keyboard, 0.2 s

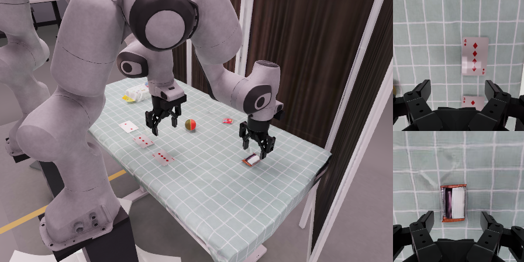R 207 624 784, 0 100 1, 65 1 -76, 68. L -118 576 858, 1 100 0, -75 1 -66, 76. Camera 679, 0 56 83, 100 0 0

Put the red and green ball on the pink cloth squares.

R> x1 L> d2 r5 w3 x1
